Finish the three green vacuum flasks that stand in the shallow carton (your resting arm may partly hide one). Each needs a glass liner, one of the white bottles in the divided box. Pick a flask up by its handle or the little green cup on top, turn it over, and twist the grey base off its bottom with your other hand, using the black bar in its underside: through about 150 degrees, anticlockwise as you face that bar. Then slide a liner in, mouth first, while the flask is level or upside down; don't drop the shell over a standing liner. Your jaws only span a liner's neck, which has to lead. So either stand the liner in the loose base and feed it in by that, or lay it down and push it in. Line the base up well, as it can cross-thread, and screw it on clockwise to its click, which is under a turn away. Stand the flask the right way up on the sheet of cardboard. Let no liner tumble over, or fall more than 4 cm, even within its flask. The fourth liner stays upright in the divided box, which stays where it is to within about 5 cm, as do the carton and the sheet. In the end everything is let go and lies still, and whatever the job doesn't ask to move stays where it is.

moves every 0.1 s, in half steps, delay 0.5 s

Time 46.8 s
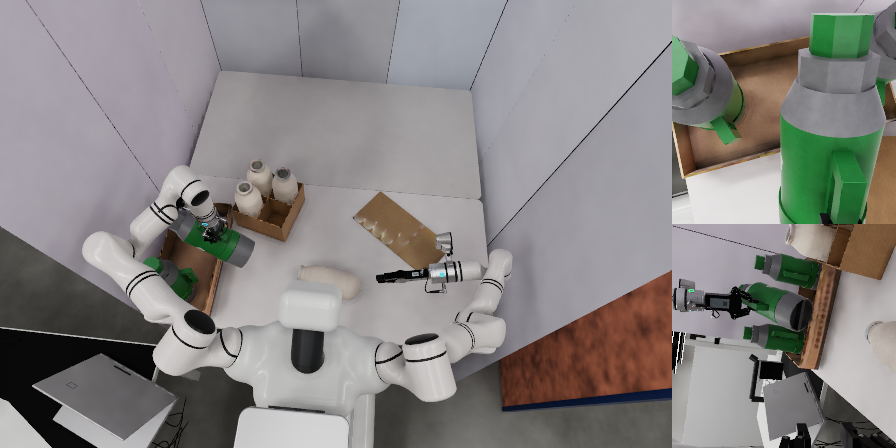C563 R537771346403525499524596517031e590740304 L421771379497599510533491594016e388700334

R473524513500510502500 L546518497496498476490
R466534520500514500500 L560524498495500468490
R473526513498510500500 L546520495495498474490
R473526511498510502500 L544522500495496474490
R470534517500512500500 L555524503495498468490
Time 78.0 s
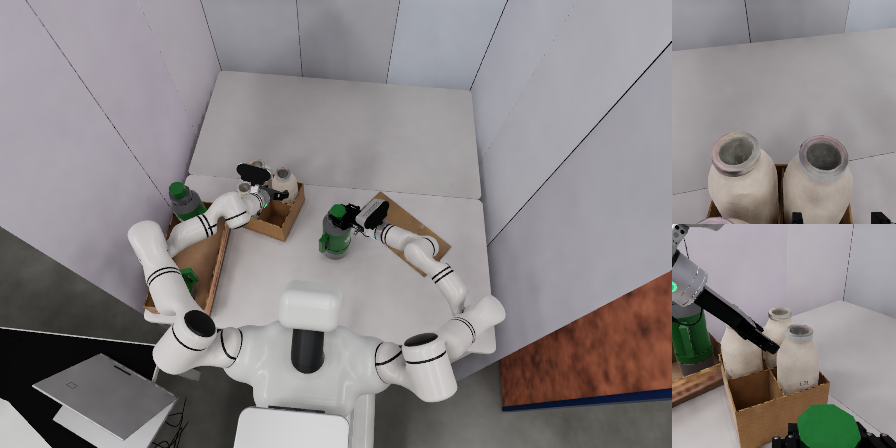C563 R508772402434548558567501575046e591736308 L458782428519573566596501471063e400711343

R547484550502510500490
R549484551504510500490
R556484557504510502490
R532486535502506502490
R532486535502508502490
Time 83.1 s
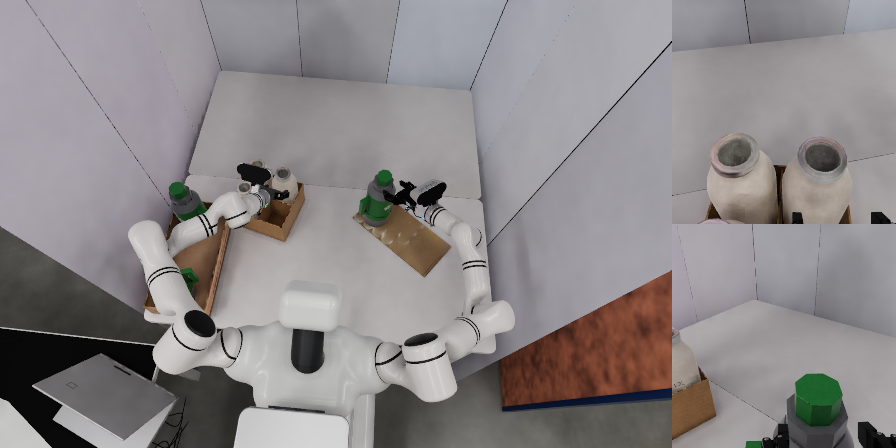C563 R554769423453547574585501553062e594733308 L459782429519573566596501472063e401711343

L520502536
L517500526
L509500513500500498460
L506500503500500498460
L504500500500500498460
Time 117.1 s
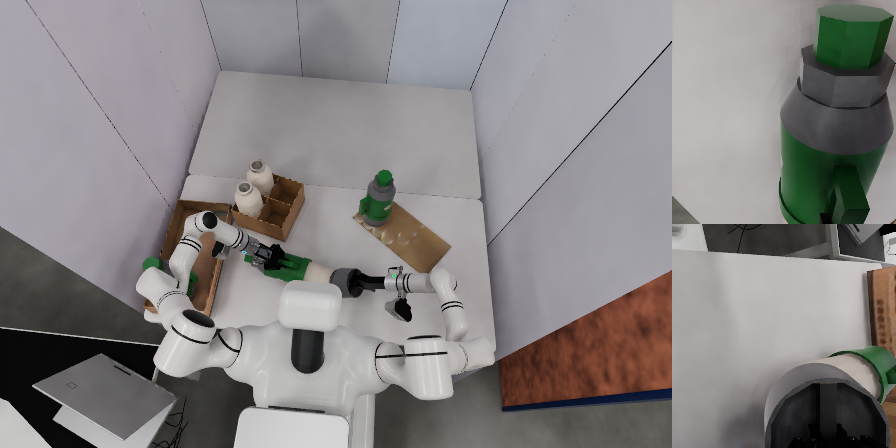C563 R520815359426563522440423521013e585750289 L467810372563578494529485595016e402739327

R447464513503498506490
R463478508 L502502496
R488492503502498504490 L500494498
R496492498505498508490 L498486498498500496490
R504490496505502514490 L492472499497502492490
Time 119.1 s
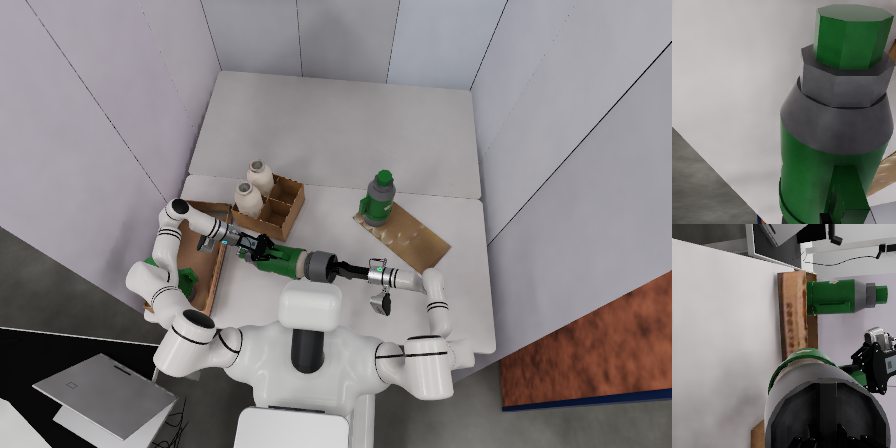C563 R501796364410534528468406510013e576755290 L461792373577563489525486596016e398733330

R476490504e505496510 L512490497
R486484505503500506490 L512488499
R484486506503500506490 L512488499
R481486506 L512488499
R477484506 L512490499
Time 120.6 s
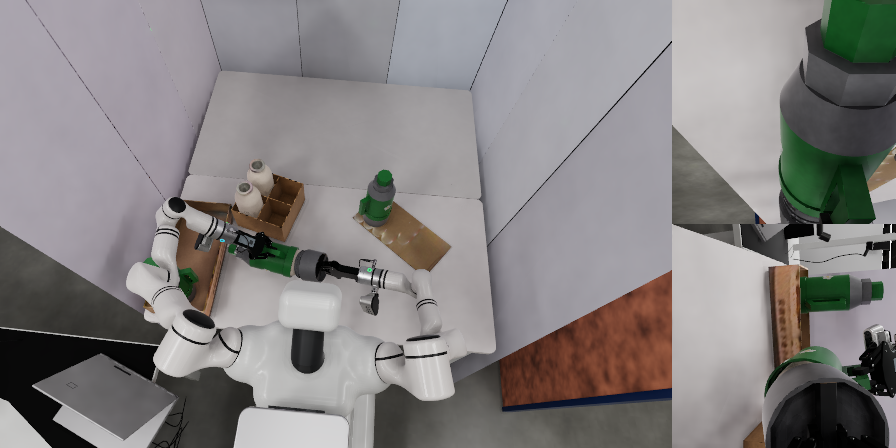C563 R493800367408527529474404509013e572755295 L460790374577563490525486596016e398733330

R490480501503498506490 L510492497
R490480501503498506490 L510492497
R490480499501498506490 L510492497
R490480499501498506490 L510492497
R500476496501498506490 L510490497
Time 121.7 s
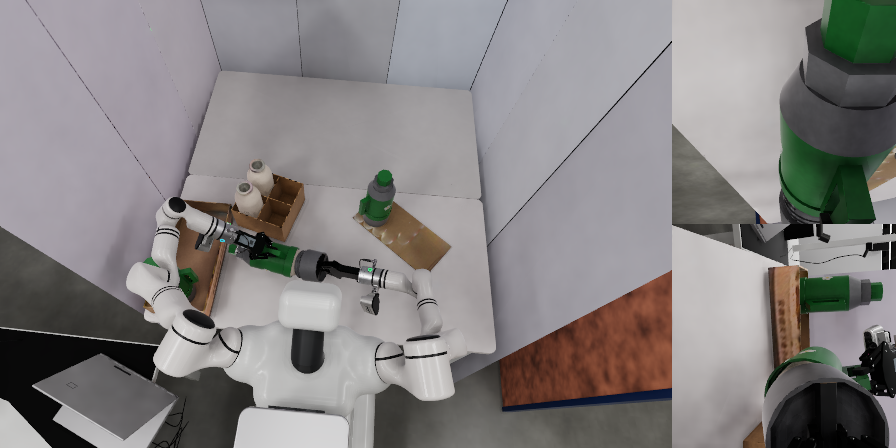C563 R494799366408527529475404509013e572755294 L461790373577562489525486596016e398733330

R520492484 L503484488499502494490
R520496484500500496490 L505480489501502492490
R518496484 L503482490501502492490
R515498486 L503484492499502494490
R511498489 L503486494
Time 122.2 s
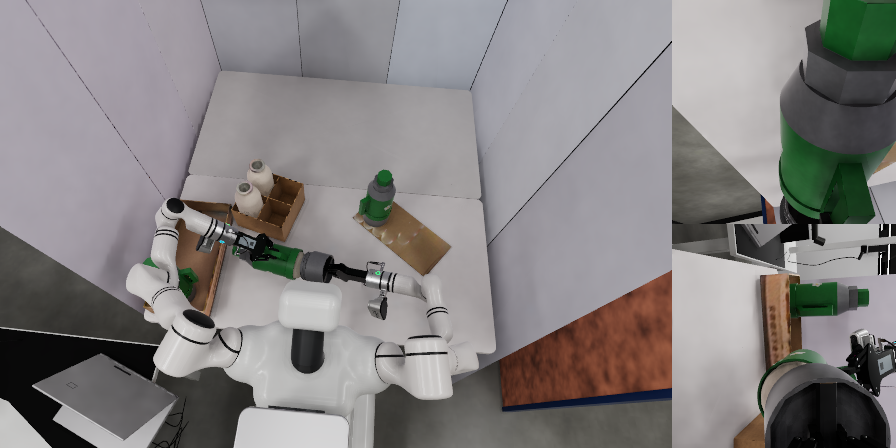C563 R498792362408527529475404508013e577754287 L462787370580558487527485595016e398733329

R511496489 L503486494500500496490
R511494489 L503486494501502494490
R513494491500500498490 L501486494
R511496493 L502488496
R508498495 L502490498
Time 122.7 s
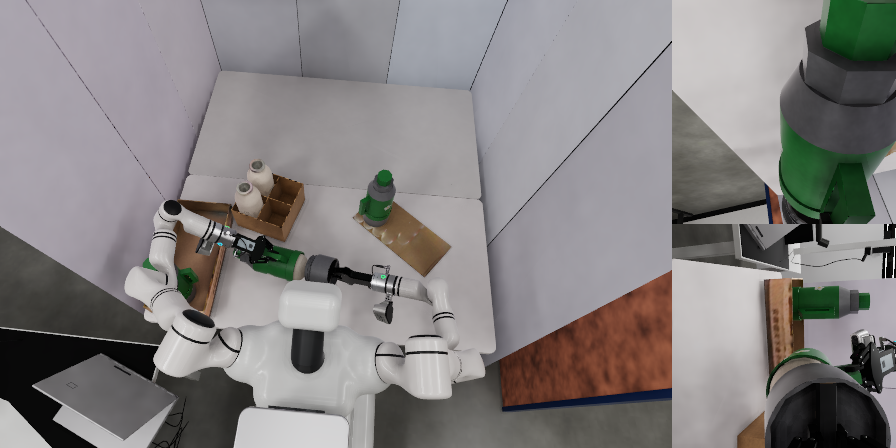C563 R502791358409529530472404508013e580753282 L463784367582555485528484595016e397734328

R504500498 L502492500
L502492502
L500492502
L500492502
L500496500
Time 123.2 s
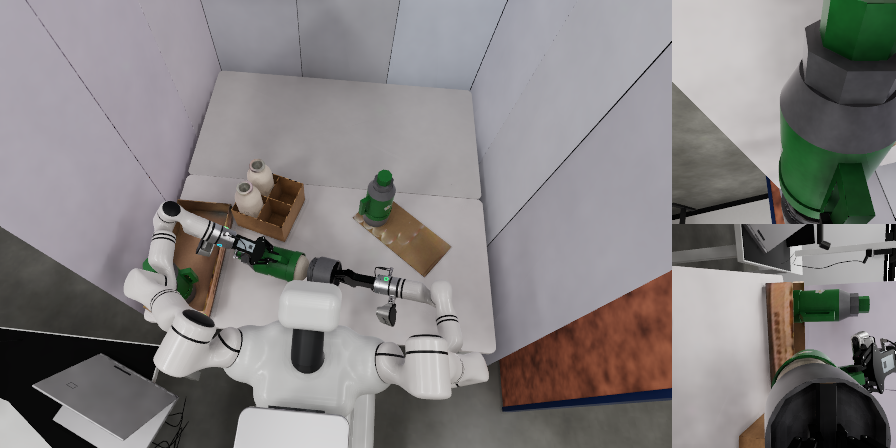C563 R504790356409529529472404508013e582753280 L463783366583553484529483594016e397734327

hold
hold
hold
hold
hold
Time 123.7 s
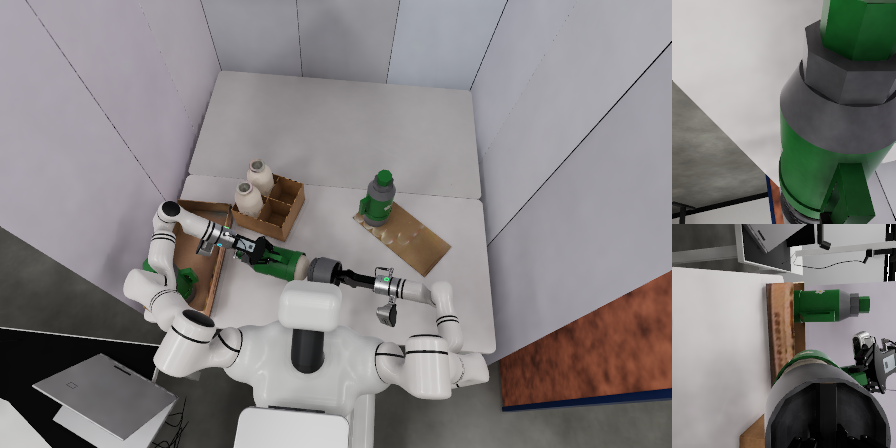C563 R504790356409529529472404508013e582753280 L463782366584552484528483594016e397734327

R494500503
R488504505
R479508508
R469508509500500502490 L500500500500500504490
R471510509503500510490
R475512509503500514490
R477512506504500520490
R479512506506500523490
R473510507502500520490
R469504509499498512490
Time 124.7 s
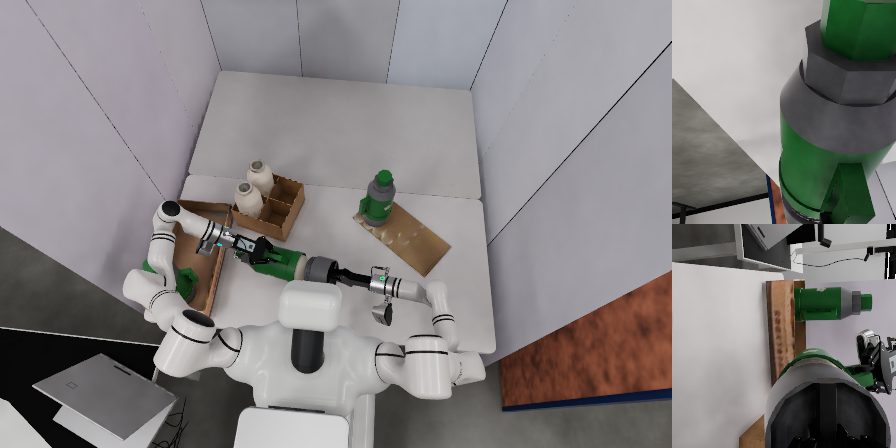C563 R501791357409528530473404507013e579754282 L463781366583553484529483594016e396734327

R479500506
R482498506
R482498506
R482500504
R484502504e507496505
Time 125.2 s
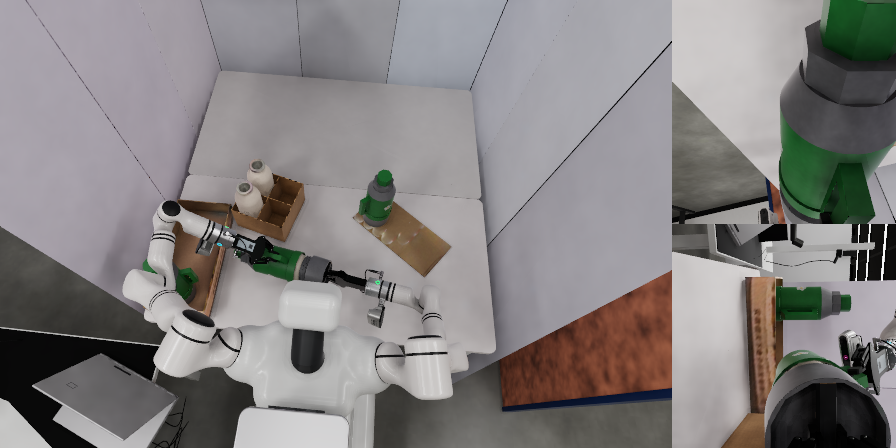C563 R496795359406513531487401503013e572757288 L463782366583554484529483594016e396734327

R488502501e511496505
R495502507
R490502505
R490502505
R492502503
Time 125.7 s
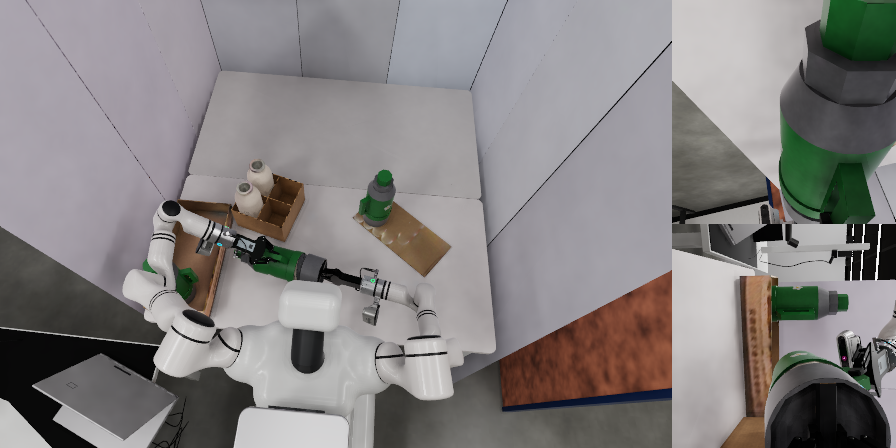C563 R492795360405511530489401503013e570757290 L463782366583554484529483594016e396734327

R494502501
R496502500
R496500500
R496500500
hold
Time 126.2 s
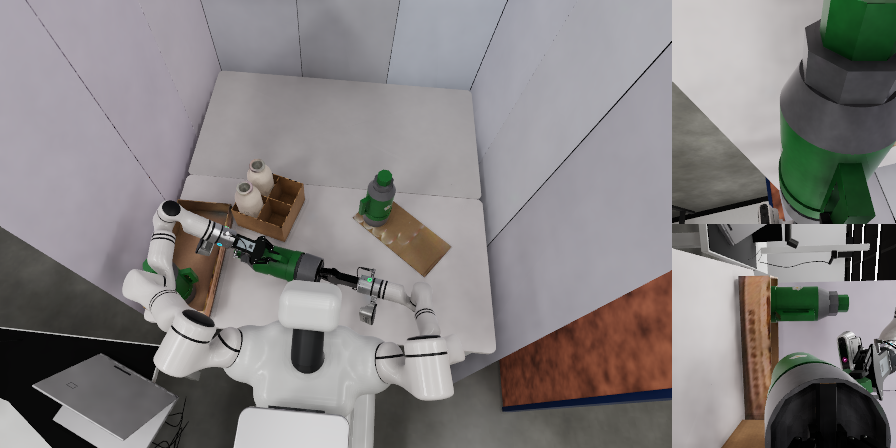C563 R491795360405511530489401503013e570756291 L463782366583554484529483594016e396734327

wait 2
R498500500459506514490
R496500500416510527490
R498498502405512532490 L502498500
R500498502407512532490 L504498502
R500498502406512530490 L504498502
R500498502406512530490
R500496502409510531490
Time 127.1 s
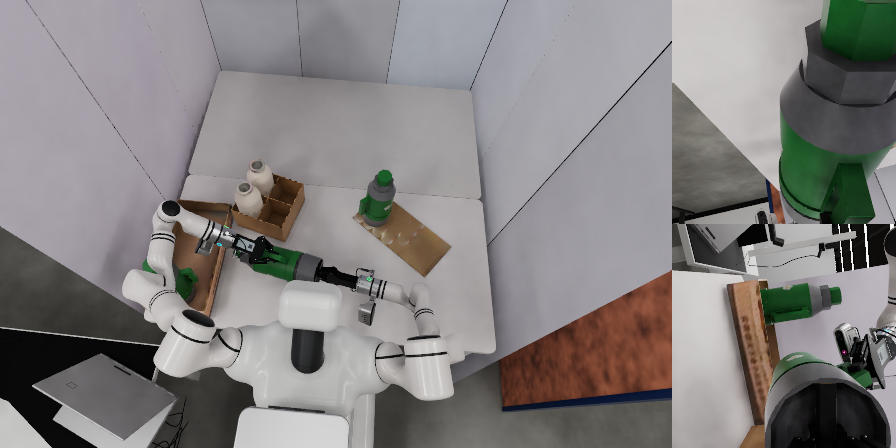C563 R490795360405512530496403526013e570756291 L463782366583554484529483594016e396734327

R502496502409510531490
R502496502407512532490
R502498502406512530490 L500502502
R502496502406512530490
R502496504406512530490 L500502502
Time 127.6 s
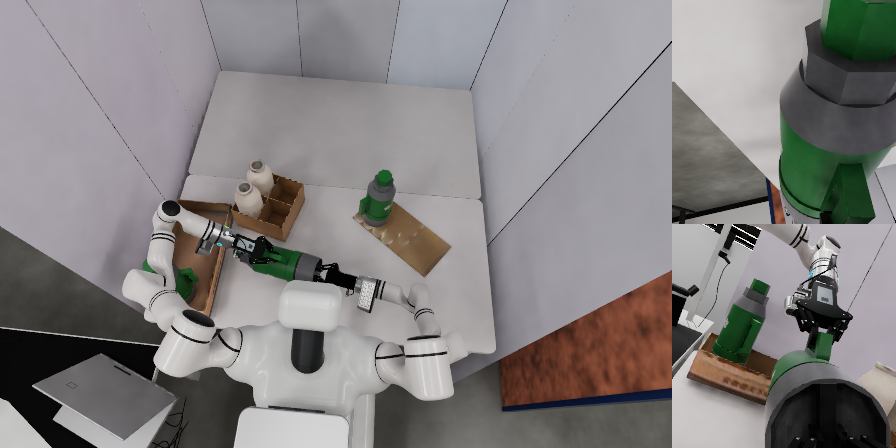C563 R489796361406512531525465590013e572756292 L463781366583554484528484594016e396734327

R502498504407512532490
R502498504407512532490
R502498504407512532490
R502498504406510530490 L502500500
R502498504449506515490
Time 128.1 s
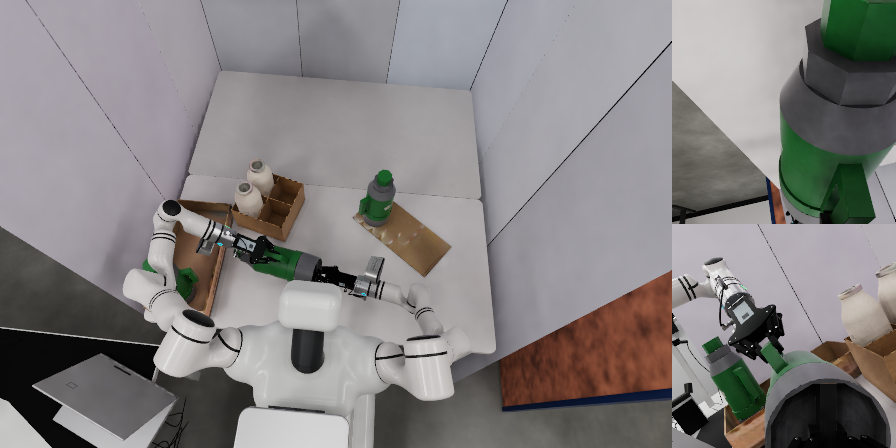C563 R489796361406512531532557576013e575754293 L464781366583553484529483594016e396734327

R505496506490502503490e498502496
R505496506e493504493
hold
hold
hold
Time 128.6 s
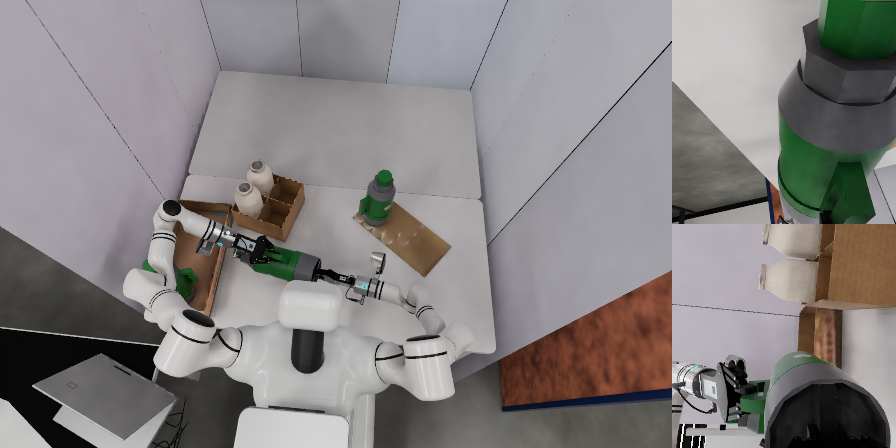C563 R488796360405512530513599503013e577753295 L463782366583554484528484595016e396734327

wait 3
R502498502500502500518
R500500502500502500518
R500500500500500500514
R498500496
R496498496
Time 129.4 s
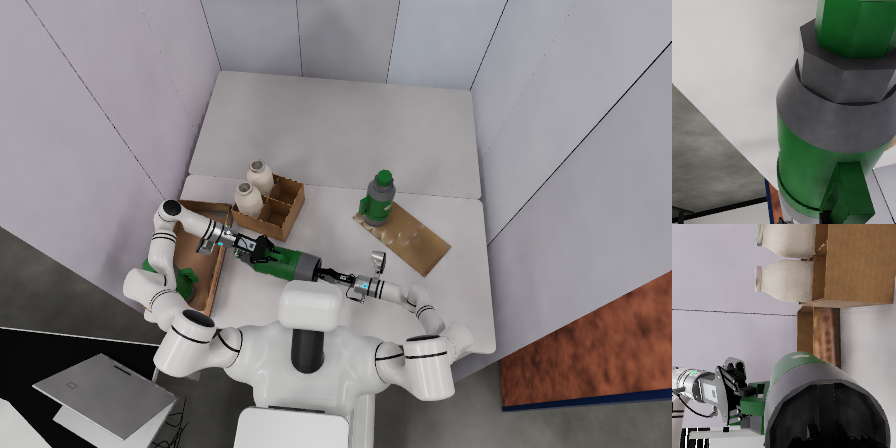C563 R489796361405512530513599501013e577753295 L464782367583554485528483594017e396734327

R496498496
R498500496
R498500496
R496500496
R513498491
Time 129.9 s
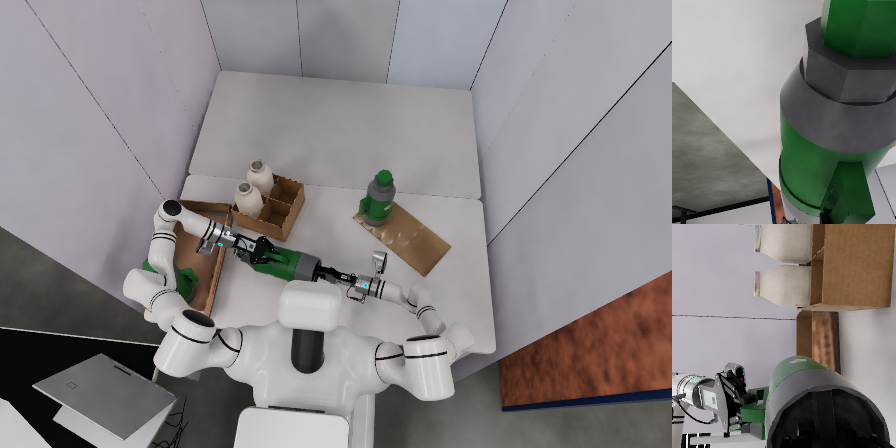C563 R489796361406512531512599500029e577753295 L464782366583554484529483594016e396734327

R531496487
R557496482502498498500
R572496481 L498500504
R551500487
R533498491507496489500 L500500504506504503490
R529488491514488482500 L502500504511510507490
R534488495518486478500 L503502506515520513490
R528490495518484476500 L505504508520526516490
R521488494518482476533 L507500509522526516490
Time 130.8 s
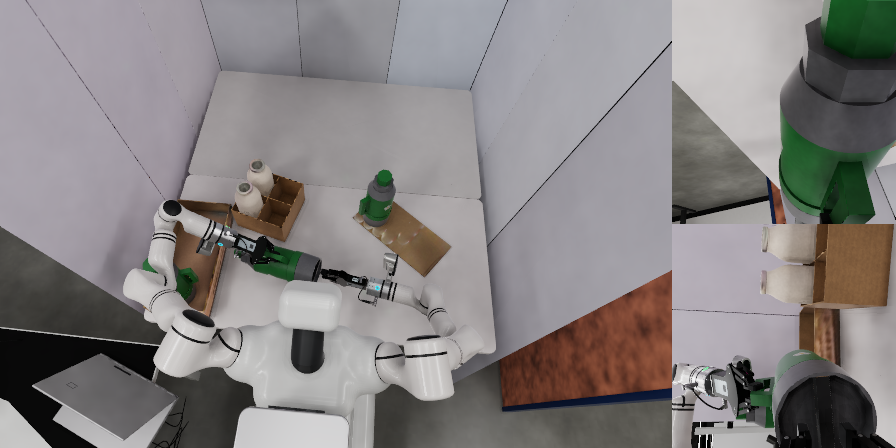C563 R499793358405511529512599502030e582750293 L464782366583554484529484594016e397734327

R524488496520482478533 L507500509524528516490
R524488496520484478522 L507502509524528518490
R523488494518486478505 L511500511522528518490
R523486494518486478500 L514500515522528516490
R523488494518486480500 L516500518522528516490
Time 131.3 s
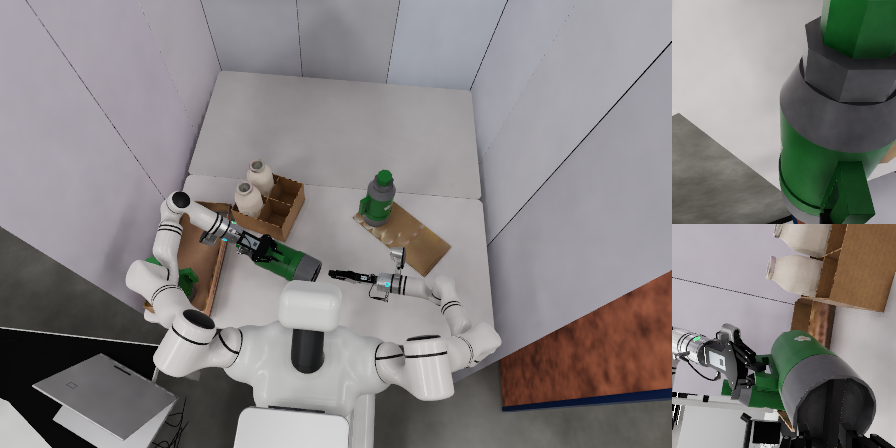C563 R504789356405521521525595516035e590744293 L465782367575562479544476587016e399731332

R521488494518486480500 L520502522522526518490
R520488496516488480500 L525504526524528518490
R520488496516488480500 L531508533524528516490
R519488494516488480500 L532510537524526516490
R516488494516490480500e516472498 L536512543524528516490
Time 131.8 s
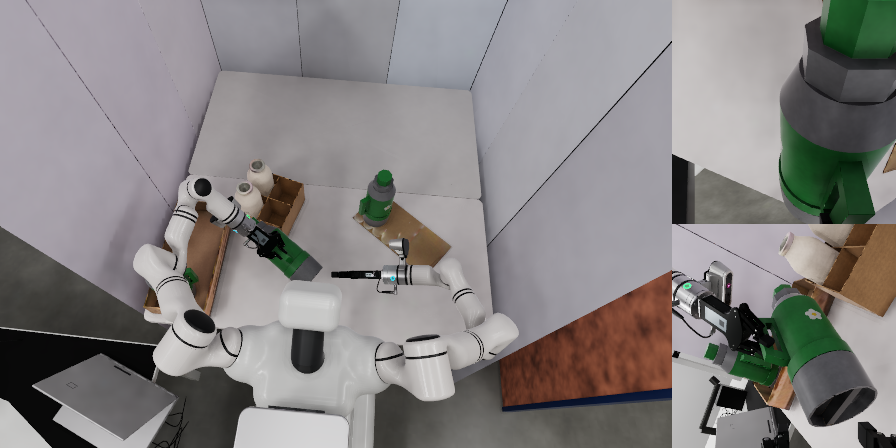C563 R508785354407534513536587534062e597736296 L468783368562575476565469569016e403726338

R516488494516490480500e516472496 L539516546524528516490
R513490493514492482500 L541518548522526516490
R512488495514492482500 L539520548522526516490
R510488497514492480500 L537522547524526516490
R508488497514494480500 L535522545524528516490
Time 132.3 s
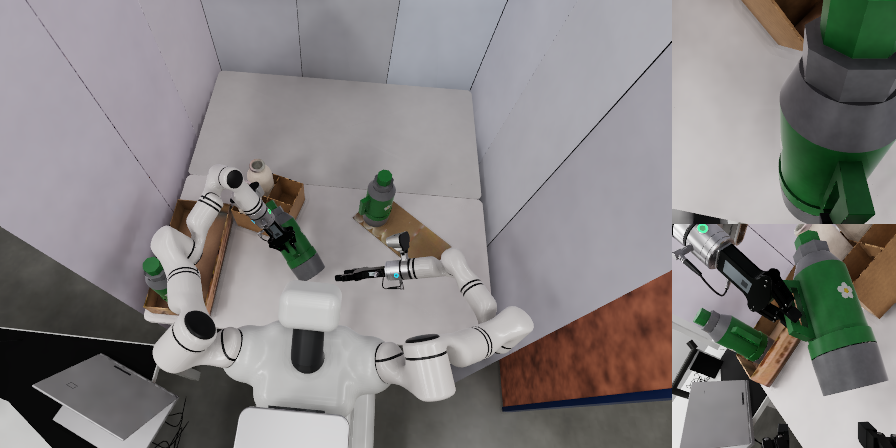C563 R512780352412548507544573552062e603726298 L474785375542588479585469542016e415720347

R504490498514494480500 L528522539522528516490
R504490498514494480500 L526522536522528518490
R500490502516494482500 L519522524522528518490
R498490504514494482500 L512520519522528516490
R497490506514494482500 L503518510522530516490
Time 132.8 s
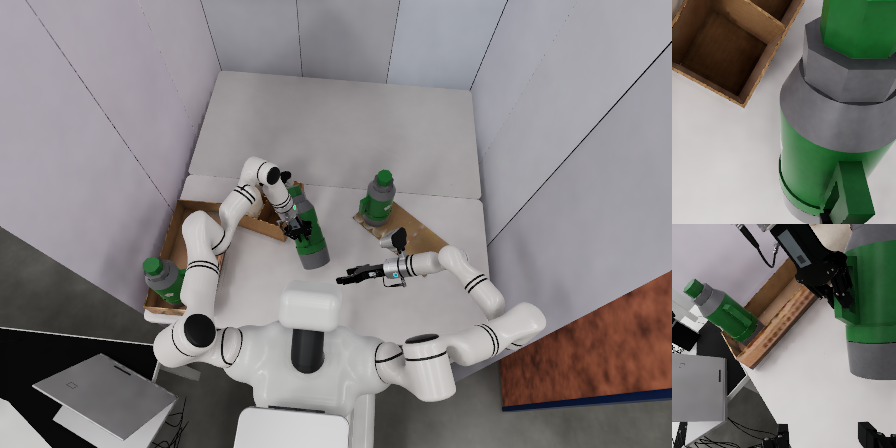C563 R513776349420560507550559563062e606718299 L484791386526596488596476514016e433714352

R495488509517494484500 L497516506524528516490
R493490511515496484500 L489516491525526510490e455548490
R491492513515496486500 L480518482526524503490e430560487
R487490515517494488500 L467522471530520497490
R486492518515496488500 L461522468531518493490
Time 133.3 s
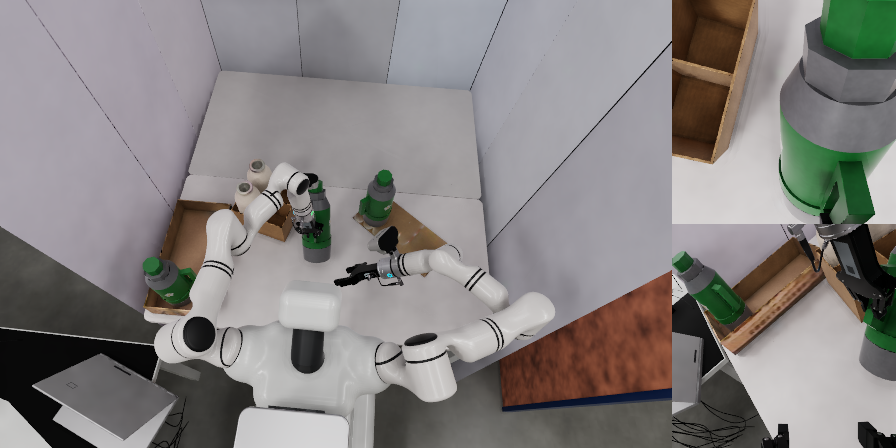C563 R512773349429570510554544572062e608709302 L489796391510599501598490485016e444713351

R484492522517496490500 L455526468531518489490
R482492522518496494500 L453528471531516487490
R482494524516496496500 L451530471531514487490
R483494526516496498500 L449532471529516487490
R481496528516498502500 L447532475527514487490
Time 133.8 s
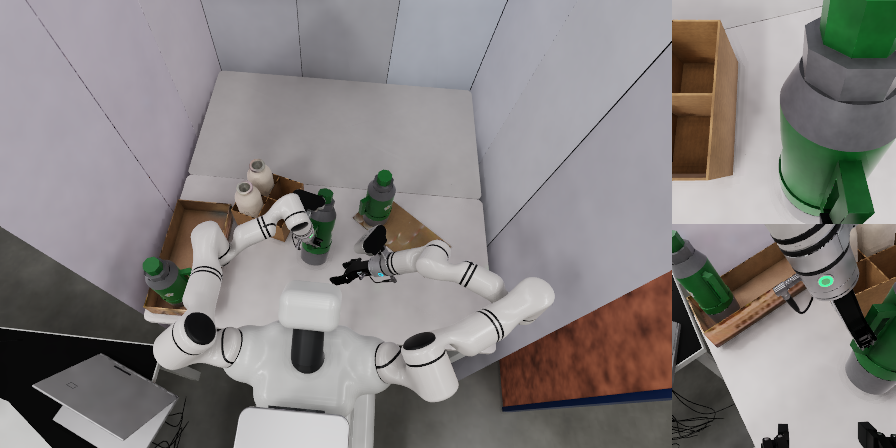C563 R509771351437576516556529578062e606702308 L487800385510597522593499463016e430725347

R481498528517500504500 L450532479525512485490
R481500530517500506500 L458526486517508490490
R483502532517500508500 L465520491512506495490
R485504534517502510500 L478510498508502497529
R488506537517504512500e500560478 L482508502502500502529
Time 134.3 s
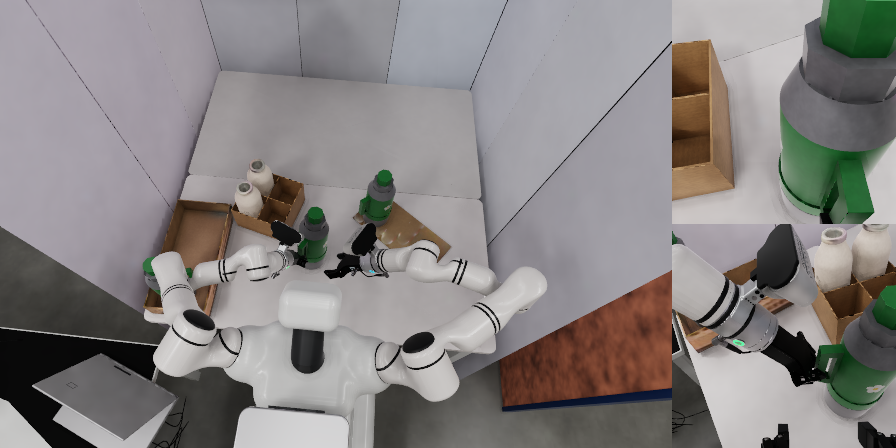C563 R505769357440576526555516582062e603702313 L479807377529585544585499447016e404736331

R486508538518504514500e499568472 L488506503502500504524
R486508540516506518500 L494500505502500502506
R488508539516508518500 L487496491
R490510541518508518500 L480494478
R493508527513506513500 L471494469
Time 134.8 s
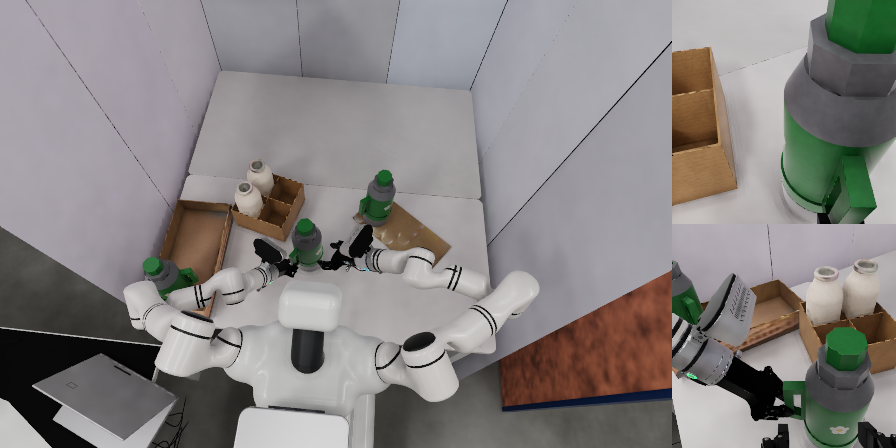C563 R500769364436568536554507584062e602708313 L473810374539577551581498441020e391738314

R498506516505504508500 L469494469
R499502510505502506500 L471496475
R501504510 L476496480
R501504506502502502500 L482496486
R503504506 L485498487
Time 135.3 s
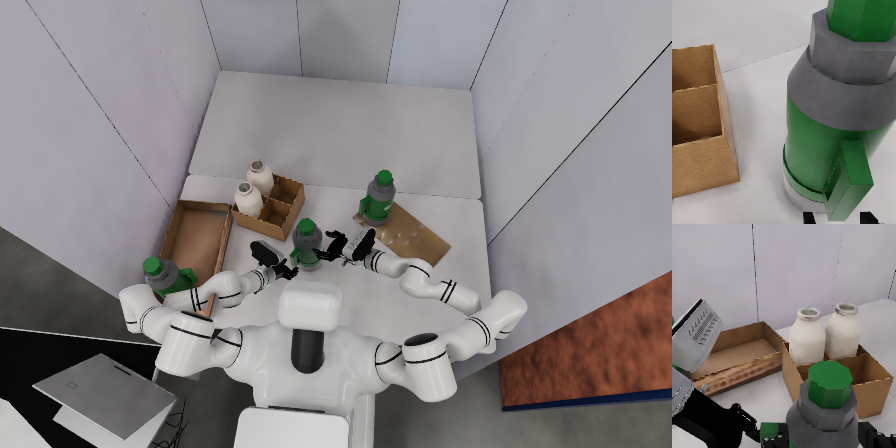C563 R496769374429550549557500582062e601724306 L471810371539577551581499441044e389738312

R502504502 L487498489
R504504502 L487498491
R504504502 L489498491
R504504502 L489498491
R502502502 L489498493
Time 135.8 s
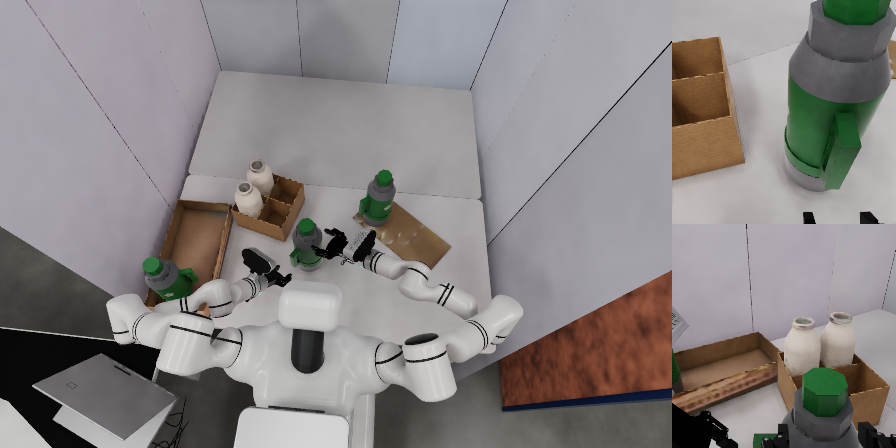C563 R495770377427545552558500581062e600728304 L466808365538577551581499441044e384735305

R502502500 L492500497
L494500501
hold
hold
hold
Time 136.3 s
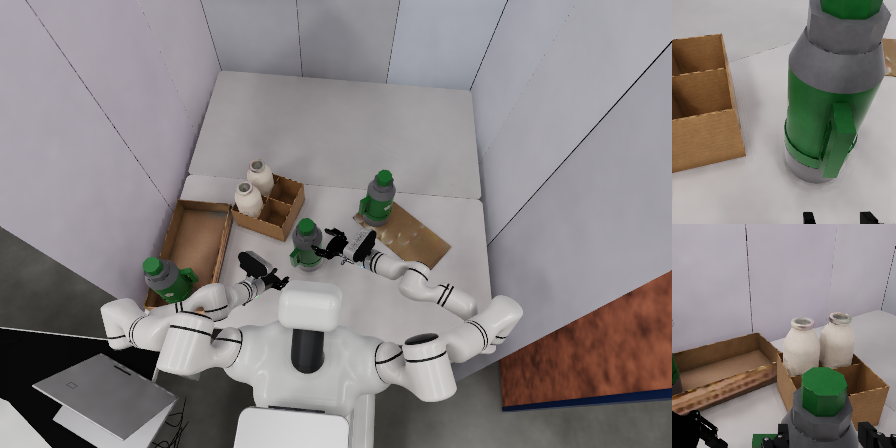C563 R495770377427545552558500581062e600728303 L464808362538577551581499441044e383734302

hold
R489498515500502500500 L488492517502496500500
R481498528 L475484535502492500500
R471498531500502502500 L467476550502490502500
R467500531 L463472556502488502500
R467502529500502500500 L460472558502488500500
R468502525e466524522 L457474557502488500500
R466504520 L460472558504486502500
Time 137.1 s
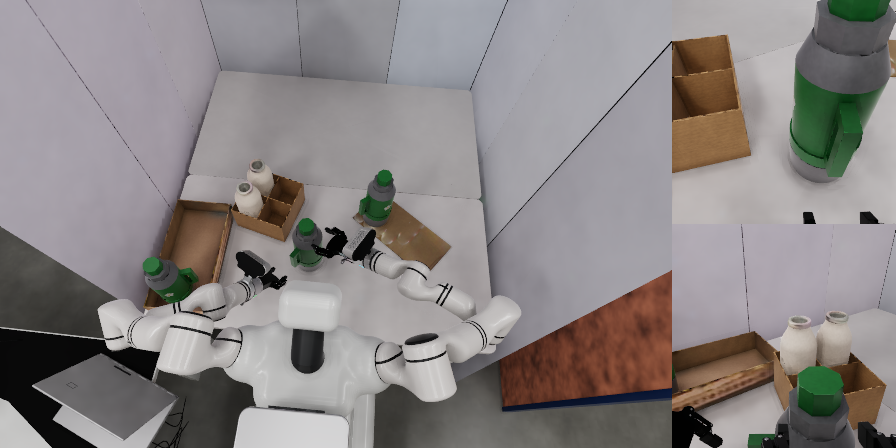C563 R495771379428545553559500580062e598730304 L462807364537577552582499443044e382732302

R468506517 L464472558504486502500
R475502515 L463474556502488500520
R481500512 L460472558502488500520
R483502510 L462470560502486500513
R488500505500500502460 L464470558502486500500
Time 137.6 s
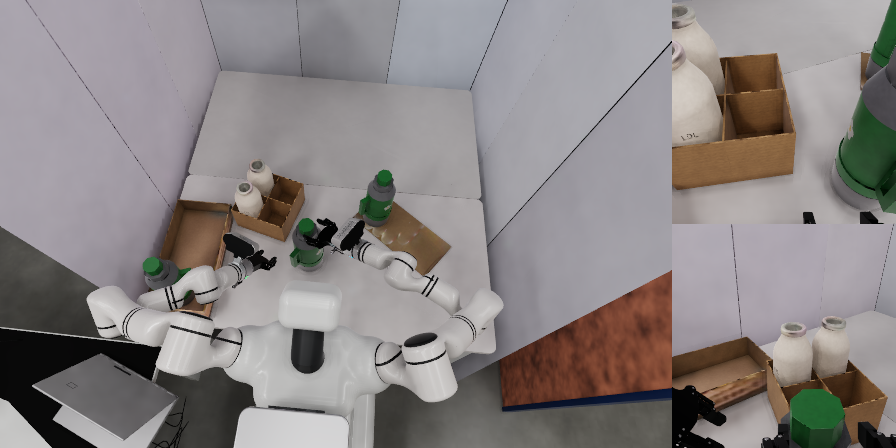C563 R488772387429545555561500579062e591734310 L452800377531576557588499452044e379725308

R494498501500500502460 L462470558502488500500
R498498500500500500460 L460470558502488502500
R498500500500500500460 L462468560504486502500
R498500500500500500460 L464468560504486500500
R500500500500500500460 L462472558502486500500e505468526
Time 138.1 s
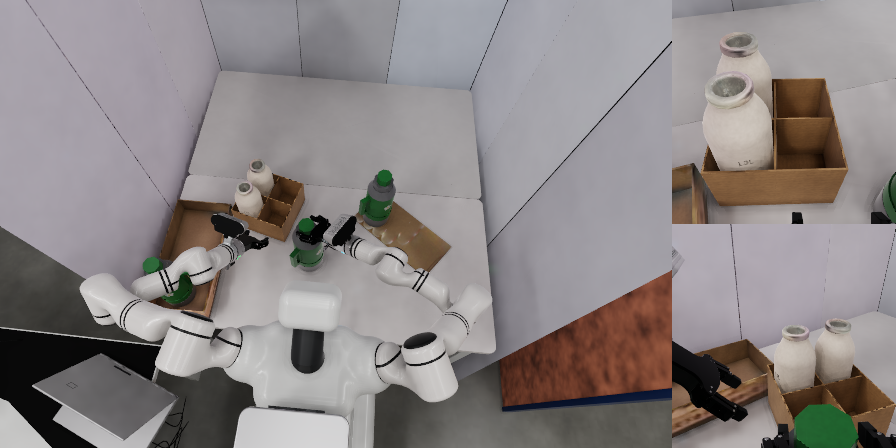C563 R484773390429545555561500579062e586736314 L444794390526575561593499462063e378719313

L467472552502490500500e504468524
L473474547502492500500
R500486502 L483484528502494500500
R500470504500502500490 L495492511
R503446512500512502490
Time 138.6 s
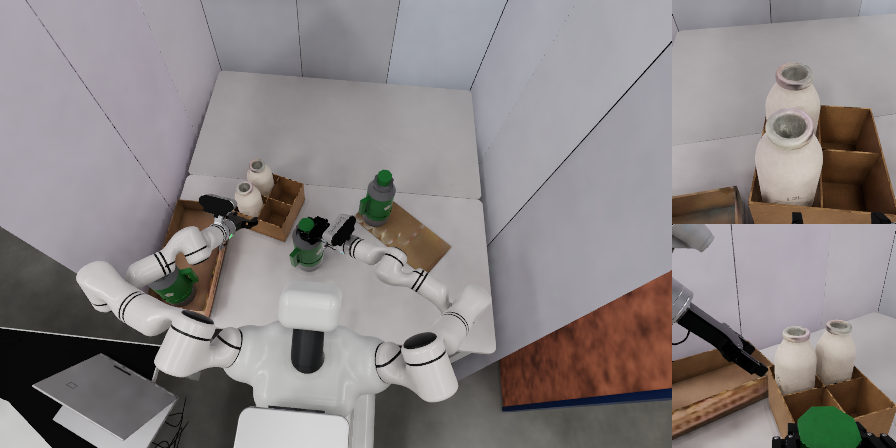C563 R483773390429545555561500579046e586737314 L435787404518574565596500473063e379713318

R502424522502518504490
R498428518502514504490
R508436515500514502490
R522432520502518500490e478502518
R518444518504514500490e481502514
